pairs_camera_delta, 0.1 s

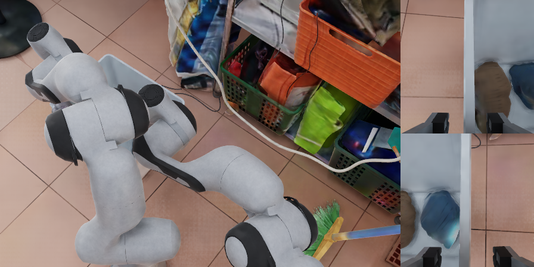R -124 -3 1397, 0 33 94, 81 56 -20, 47. L -392 -178 1490, 19 36 91, 79 49 -36, 34. Camera 1457, 0 -47 -88

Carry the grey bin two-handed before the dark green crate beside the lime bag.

R: position x=+0 y=+0 z=+0 grip=-1 | L: position x=+0 y=+0 z=+0 grip=-1
